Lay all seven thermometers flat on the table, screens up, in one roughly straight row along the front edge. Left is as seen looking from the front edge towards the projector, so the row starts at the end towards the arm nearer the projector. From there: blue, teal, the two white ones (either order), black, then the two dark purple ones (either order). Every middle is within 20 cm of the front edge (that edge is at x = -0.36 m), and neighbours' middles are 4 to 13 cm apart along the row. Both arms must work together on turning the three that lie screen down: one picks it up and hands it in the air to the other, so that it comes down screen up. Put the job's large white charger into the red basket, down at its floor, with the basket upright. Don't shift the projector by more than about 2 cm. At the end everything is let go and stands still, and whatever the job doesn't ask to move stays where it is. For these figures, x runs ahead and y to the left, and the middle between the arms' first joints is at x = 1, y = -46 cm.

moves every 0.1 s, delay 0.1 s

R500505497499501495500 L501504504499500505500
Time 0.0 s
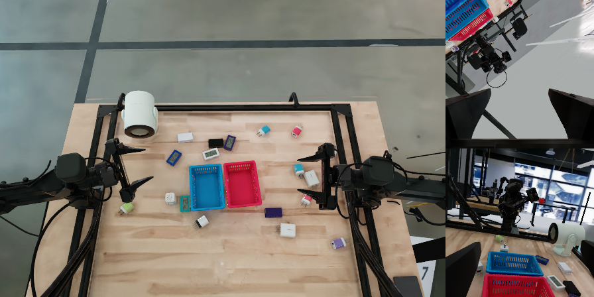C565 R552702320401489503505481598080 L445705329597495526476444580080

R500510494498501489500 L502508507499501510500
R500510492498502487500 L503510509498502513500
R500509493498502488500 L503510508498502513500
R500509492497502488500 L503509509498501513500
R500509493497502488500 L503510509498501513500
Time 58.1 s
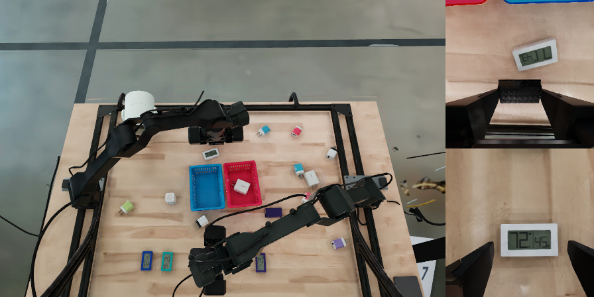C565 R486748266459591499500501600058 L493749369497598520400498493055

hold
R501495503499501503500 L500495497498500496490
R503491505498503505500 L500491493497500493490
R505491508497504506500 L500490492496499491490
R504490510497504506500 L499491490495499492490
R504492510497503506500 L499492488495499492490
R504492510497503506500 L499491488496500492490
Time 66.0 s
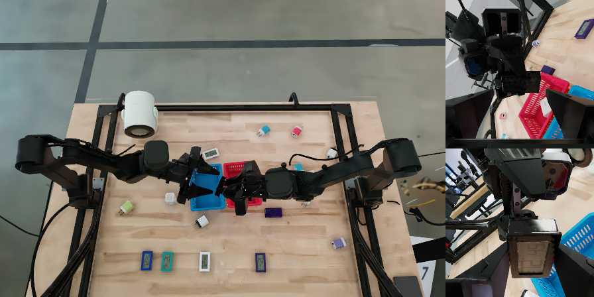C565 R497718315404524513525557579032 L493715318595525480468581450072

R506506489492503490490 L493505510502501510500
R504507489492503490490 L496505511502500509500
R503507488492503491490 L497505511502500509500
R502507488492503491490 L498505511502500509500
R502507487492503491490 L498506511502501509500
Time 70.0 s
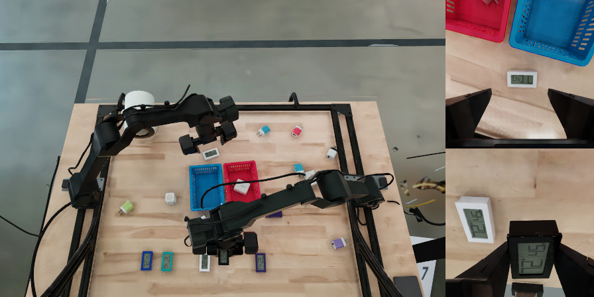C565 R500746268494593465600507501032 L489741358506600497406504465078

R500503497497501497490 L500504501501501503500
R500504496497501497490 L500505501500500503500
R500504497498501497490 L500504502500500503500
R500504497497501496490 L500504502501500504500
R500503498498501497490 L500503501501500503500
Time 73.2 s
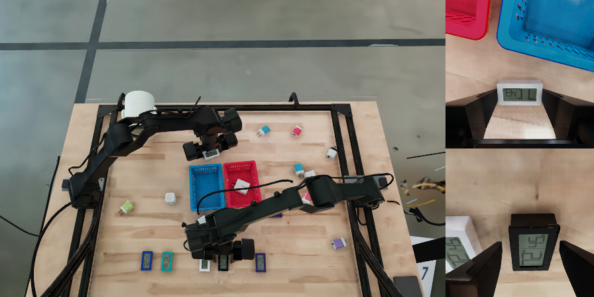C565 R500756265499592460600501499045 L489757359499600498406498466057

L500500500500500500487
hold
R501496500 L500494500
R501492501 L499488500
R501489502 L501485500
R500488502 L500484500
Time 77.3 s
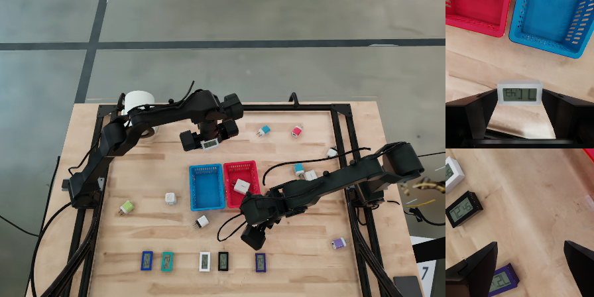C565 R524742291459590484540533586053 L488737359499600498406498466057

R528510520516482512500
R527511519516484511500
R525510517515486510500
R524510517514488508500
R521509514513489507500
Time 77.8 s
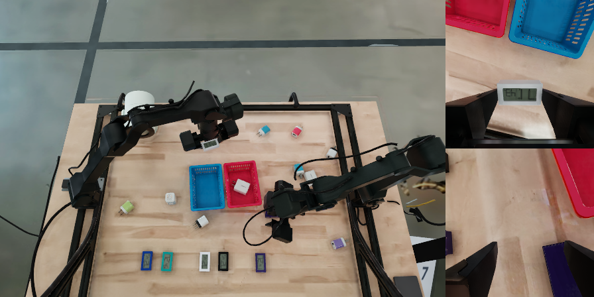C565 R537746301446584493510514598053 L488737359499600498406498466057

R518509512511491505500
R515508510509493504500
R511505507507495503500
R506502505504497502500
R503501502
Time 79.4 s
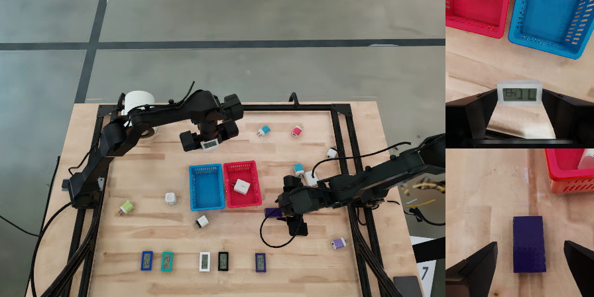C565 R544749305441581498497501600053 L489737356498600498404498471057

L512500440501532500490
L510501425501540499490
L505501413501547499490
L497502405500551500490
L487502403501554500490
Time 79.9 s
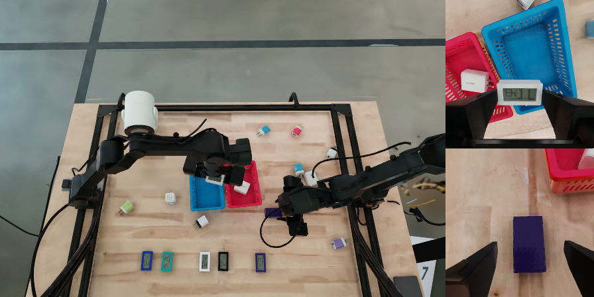C565 R544749305441581498497501600053 L492737318498600500409498541057

L478503404501555499490
L470503410501553499490
L465504420501549500490
L463503432500544500490
L466502447500537500490
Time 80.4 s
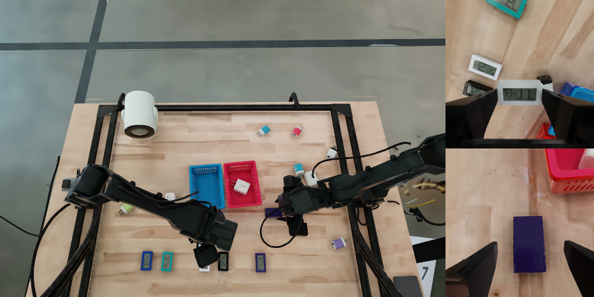C565 R544749305441581498497501600053 L477739275498600501473498596057

L472502462500528500490
L483501478500516499490
L493500492500506499490
hold
hold
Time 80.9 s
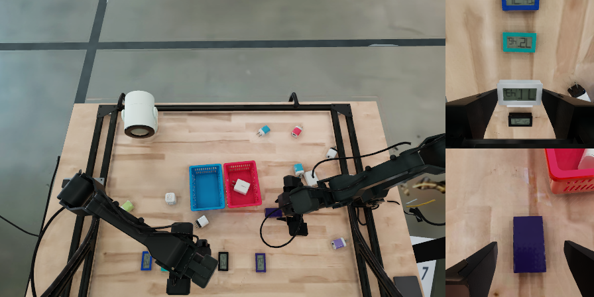C565 R544749305441581498497501600053 L469739265499600501500499600057

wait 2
R499502500 L501505500
R499505500 L501511499
R499506500 L500514500
R498506500 L500514500
R498507499 L500514500
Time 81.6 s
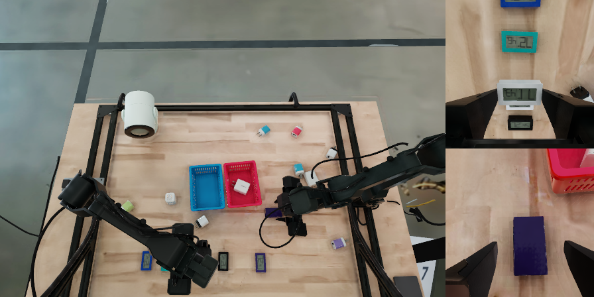C565 R543751305441580498497501600053 L469744265499600501500499600057

R498506500 L500514500
R498506500 L500514500
R499506500 L501514500
R498506500 L500514500
R498506500 L500513500
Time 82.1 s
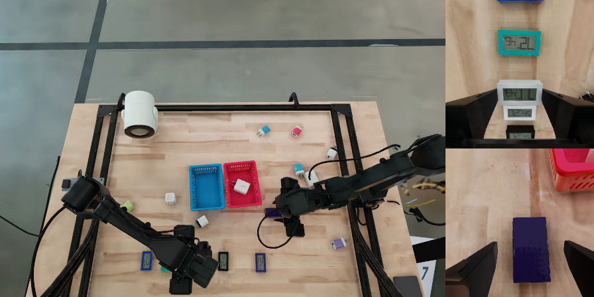C565 R542754305441580498497501600053 L469751265499600501500499600057

R498506500 L500514500
R498506500 L500514500
R498506500 L500511500
R498507500 L500508500
R499504500500500500466 L500504500500500501515
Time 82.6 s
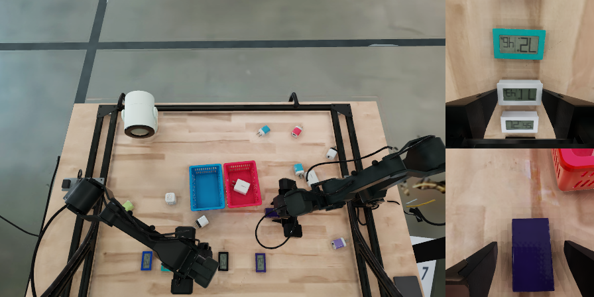C565 R541756305441580498497501600053 L469756265499600501500499600057

R500502500500500500466 L500502500500500501515
R501500499500500500477 L500500499500500500512
R501500500500500500490
R501501500500500500490
R500500500500500500490
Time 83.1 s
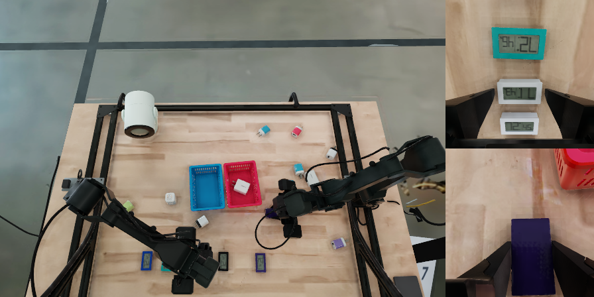C565 R541757305440580498497501600030 L469757265499600501500499600070

hold
R502496500 L499497500
R503492500 L499492500
R504490500 L500489500
R503489500 L500488500
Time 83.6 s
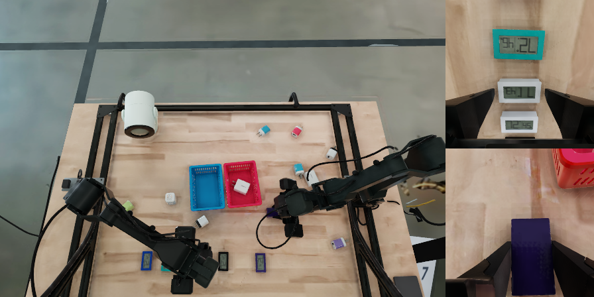C565 R542755305441581497497501600030 L469754265499600501500499600070

R504489500 L500489500
R503489500 L500489500
R503489501 L501489500500500500510
R503489500 L499489500500500500510
R502493500 L500493500500500500506
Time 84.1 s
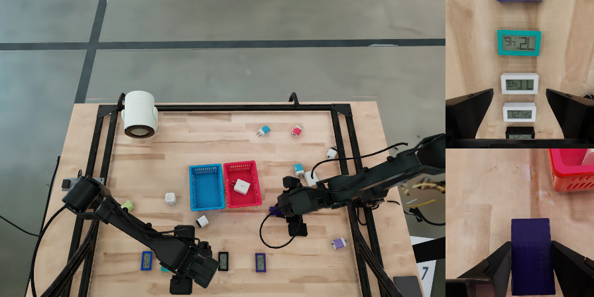C565 R544750305441581497497501600030 L469749265499600501500499600078

R500497500 L500497500
hold
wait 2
R501494500506495503490 L502495501501502495500
R501488499512491507490 L505491501502504490500
R501487497515489508490 L507489502503505488500
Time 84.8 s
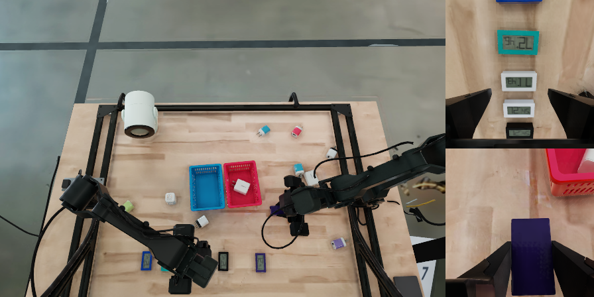C565 R544747305438578500491493599030 L470747265505600503502497600078

R500487497515489508490 L508488503504504488500
R498487496515489508490 L509489504504504488500
R497488495515489509490 L509489503503504488500
R495488494515489509490 L509490504503505488500
R495488494515489508490 L510490504503505488500
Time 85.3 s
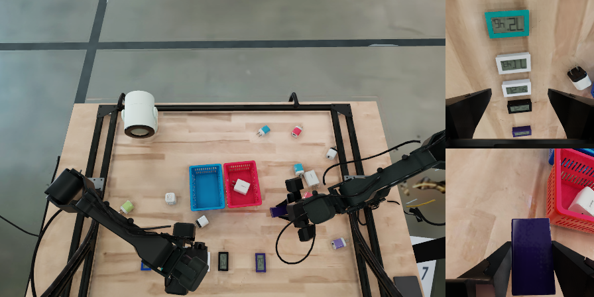C565 R543740303426567505475466591030 L474741267525597507508491599078

R494489493515489508490 L510490504504504488500
R494489493515489509490 L511489503503504488500
R493490493515489509490 L510490503503504488500
R493491493515489508490 L510490504503505488500
R493491493515489508490 L511490504504505488500
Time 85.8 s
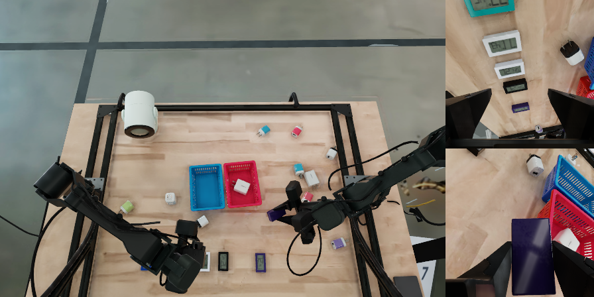C565 R539735299416554504465440572030 L479737269545589509514483598078

R492491493515490508490 L511490503504504488500
R492492493515490508490 L511490503503504488500
R492491492515489509490 L511490504503504488500
R492492492515489509490 L511490504504505488500
R492492492515489508490 L511490504504504487500
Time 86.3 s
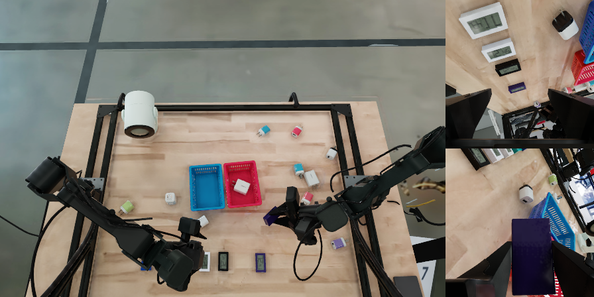C565 R535730295409540499464419547030 L485732270563577509517474595078

R491491492515489508490 L511490504503504487500
R491493492515489508490 L511490504503504488500
R491492491515489509490 L510490504503505488500
R492493492515489509490 L511489503503505488500
R491492492515489509490 L511490504504504488500
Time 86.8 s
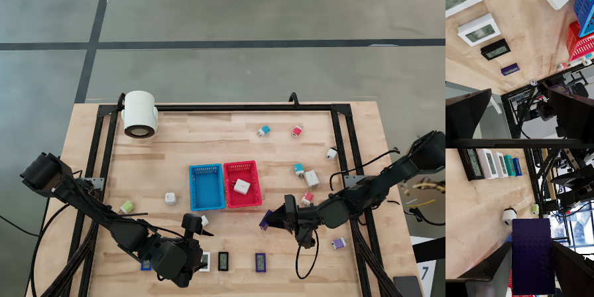C565 R530726291405528489470406518030 L490728272578562507519466592078

R491492491515489509490 L511490504504504487500
R491494491515489508490 L511490504503504487500
R490493491515489508490 L510490503503504488500
R491493491516489508490 L510490504504504488500
R491493491516489509490 L511490504504505488500
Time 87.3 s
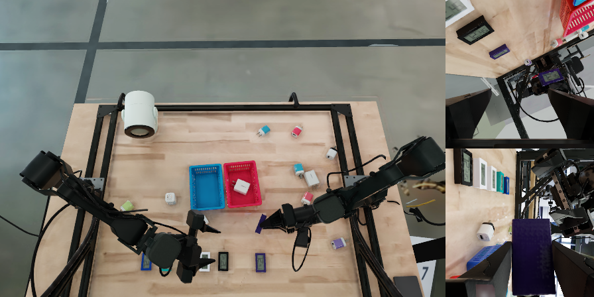C565 R526723287405519476483402489030 L496723274590544504517457588078

R490493491515489509490 L511491504504505488500
R490494492515489509490 L511492504503504488500
R490494491515489509490 L511491503503504488500
R491494491515489508490 L511491503504504488500
R490494492515489508490 L511491503504505488500
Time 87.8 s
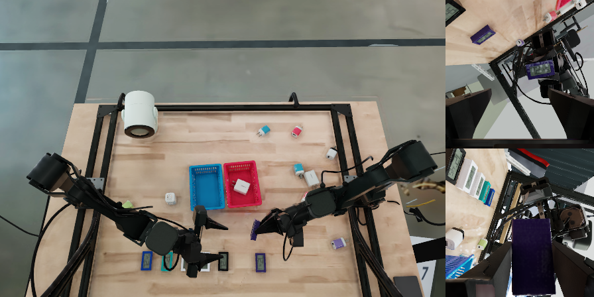C565 R521720282409513462503407463030 L502719276597524499514448584078

R490494492515489509490 L511492503504505488500
R490495493516489509490 L511492503503505488500
R490495492516489509490 L511493503503504487500
R490495494515490508490 L511494503503504488500
R491497495512491507490 L510496502503503490500
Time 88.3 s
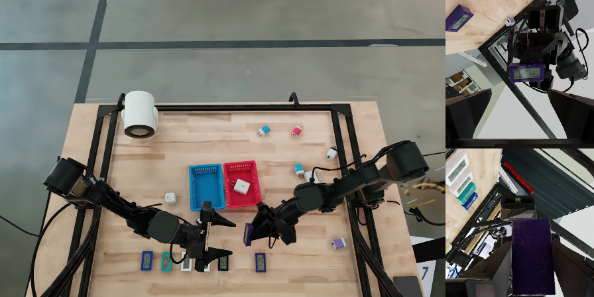C565 R516717279416512447525421443030 L507716277600504492509441581078

R492497497510493505490 L508497502503503492500
R494498498505497502490 L506499501501501496500
R495498498 L505501501
R495497498 L505500501
R495498500 L505501501
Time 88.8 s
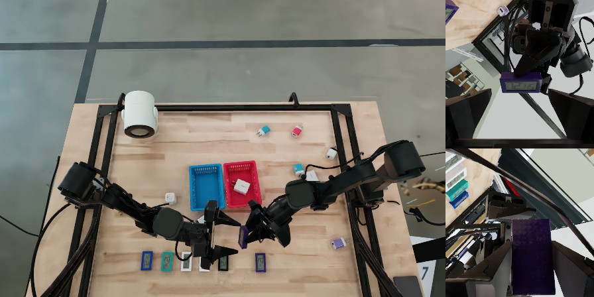C565 R513716277419513443532427439030 L511716278599497489507439579078

R495499499 L505502500
R496499499 L505501500
R498499500 L503500500
hold
hold
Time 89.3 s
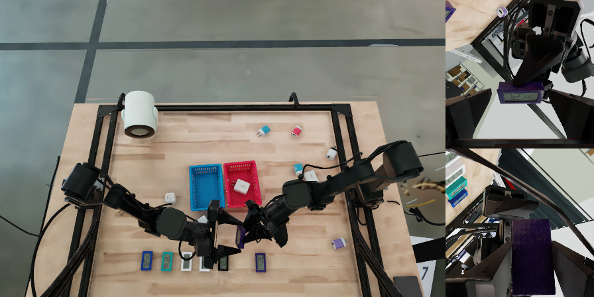C565 R511716277419513443531427439030 L512716278599497490507439579078

hold
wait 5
L500500500500501500465
L500500500500501500465
L500500500500500500476
L500500501500499500487
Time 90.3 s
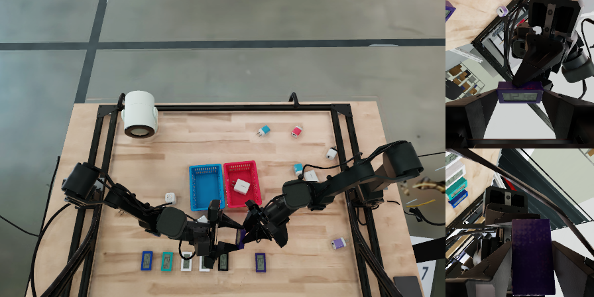C565 R511716277419513443531427439030 L512716278599497489507439579057

L500500500500500500487
L500500500500500500487
hold
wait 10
R500501500500500500520
R500501499500500500520
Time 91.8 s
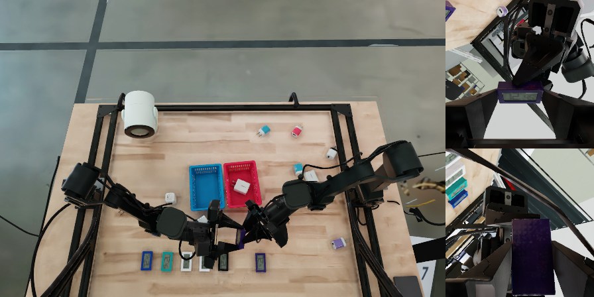C565 R511716277419513443531427439033 L512716278599497489507439579057

R505502501500500501515 L494498499
R510505501 L489497499
R512505504 L489501496498498505490
R511503506500502500500 L492505494495496510490
R508502509500503499500 L496510493494495513490
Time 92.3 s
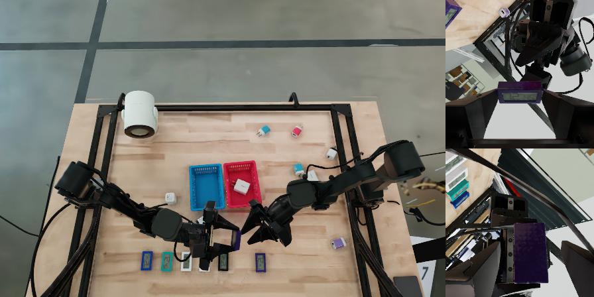C565 R515717279418512444531427439048 L508717276600504491509442581057

R506501509500503500500 L499512494494495513490
R505501511500503500500 L502512494494495513490
R506501511500503500500 L502512494494495513490
R505501511500503500500 L502512494494495513490
R505500511500503500500 L502513494493495513490
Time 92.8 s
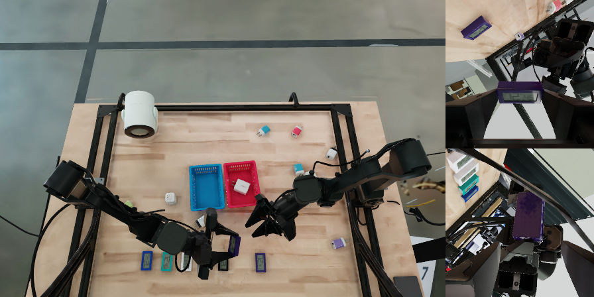C565 R518718284416513448528427437048 L508723273597526499514452587057

R504500511500503500500 L503513494493495513490
R504500511 L503512495494495513490
R504501512500503500500 L503513494495495513490
R504500511500503500500 L503513494494495513490
R504500511500503500500 L503513494494495513490
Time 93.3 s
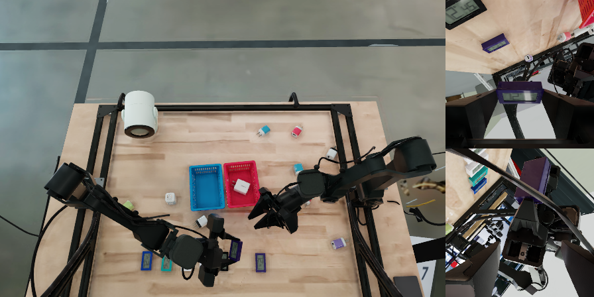C565 R520718289413513452525427436048 L509729270588547504514465592057

R504499512500503500500 L503514494494495513490
R504500512500503500500 L503513494494495513490
R504500511500503500500 L503513495493495513490
R503500512 L503513495494495513490
R503499511500502500500 L503513495494495513490
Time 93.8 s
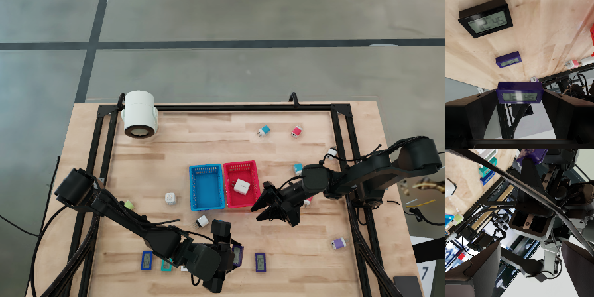C565 R522717295411513457521427435048 L510736268575566506512478597057

R503500512500503500500 L503513496494495513490
R504501511500503500500 L503513495494495513490
R504500512501503500500 L503514496494495514490
R503499512500503500500 L503513495494495513490
R503500511500503500500 L503512496494495512490
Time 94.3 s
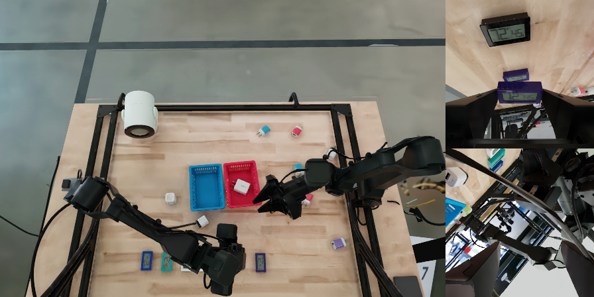C565 R523717301409513462518427434048 L512742266557582505507490599057

R504500511500503500500 L503512497494495512490
R504500512500503500500 L502513498494495513490
R504500511500503500500 L503513498494495513490
R503500506 L503512498496497508490
L503513500498499503490
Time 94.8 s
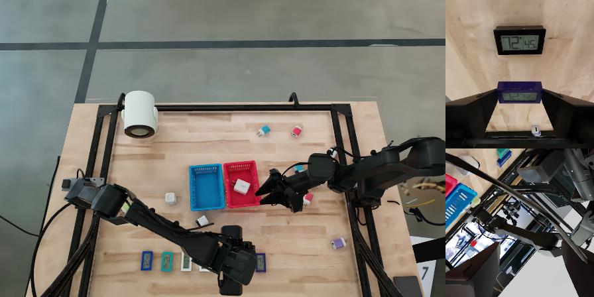C565 R525717307407513466514427433048 L513748265539592501499499600057

L503512500
L503512500
L503512499
L503513500
L503510500
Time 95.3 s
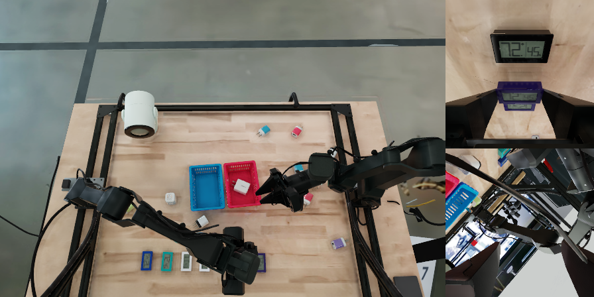C565 R525717307407513466514427433048 L514754264539592500500500600057

L502508500
L501504499500500499515
L500501500500500499515
L498493500500500500512
L498487500
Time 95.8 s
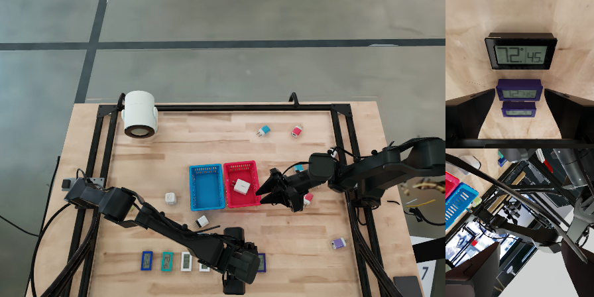C565 R525717307407513466514427433048 L514756265540592500499500600069

L497486499
L499492499
L499494499
L499494500
L499494500
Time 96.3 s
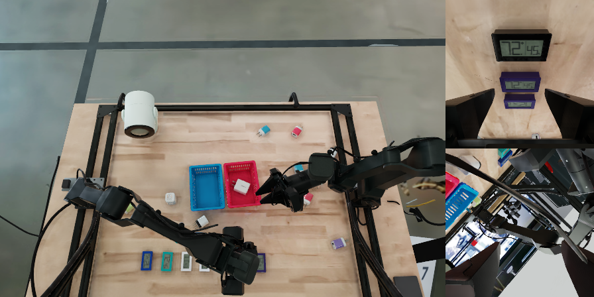C565 R525717307407513466514427433048 L513751264539592500500500600069

L499493500
L499495501
L499495500
L499495500
L499495499
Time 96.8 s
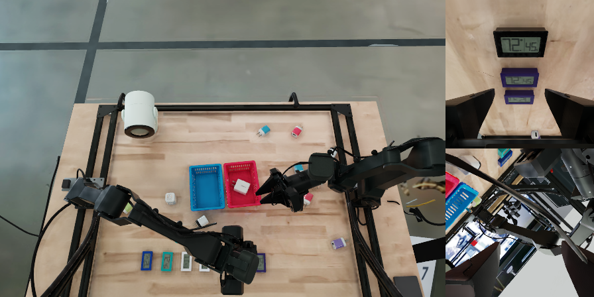C565 R525717307407513466514427433048 L513749265539592500500500600069

L500497500
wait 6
L499497500
L498495500
L498493499
L499492500
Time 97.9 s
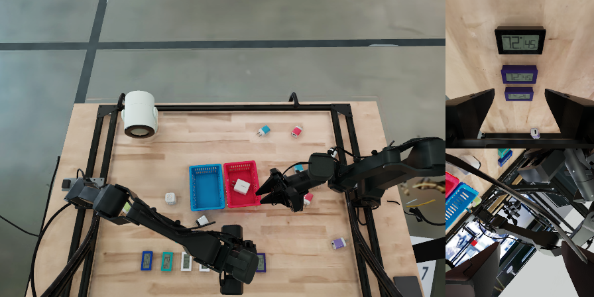C565 R525717307407513466514427433048 L513746265540592500500500600069

L499494500
L499497499
hold
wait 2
L500494512500498500500
L496480540500492500500
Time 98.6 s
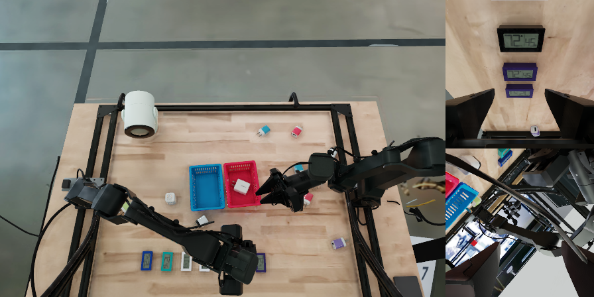C565 R525717307407513466514427433048 L512744265540592501499500600069

L490466572500486500500
L481460588500482500500
L475466579500484501500
L479477553500489501500
L490491521500496500500
